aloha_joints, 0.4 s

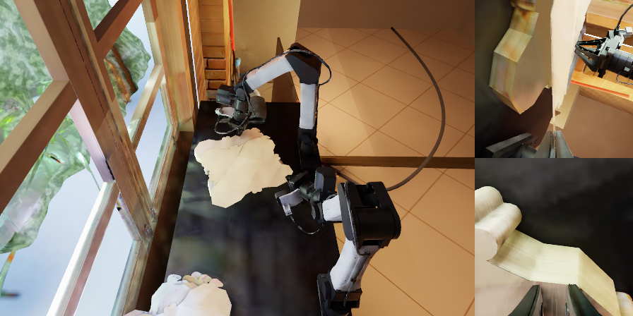R joints -15 97 58 -47 1 6, 289 -390 47, 8 -3 -100, -36 -93 0, 18. L joints -86 96 30 42 -26 -115, 104 -91 106, 50 -79 -36, 39 -17 91, 2. Camera 256 606 936, 3 -69 -72, -100 -4 0
[-1.498, 1.671, 0.528, 0.724, -0.458, -2.003, 0.02, -0.263, 1.688, 1.013, -0.813, 0.010, 0.101, 0.18]

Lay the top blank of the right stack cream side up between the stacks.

[-1.325, 1.462, 0.277, 0.800, -0.125, -1.847, 0.00, -0.262, 1.702, 0.962, -0.733, 0.012, 0.101, 0.18]
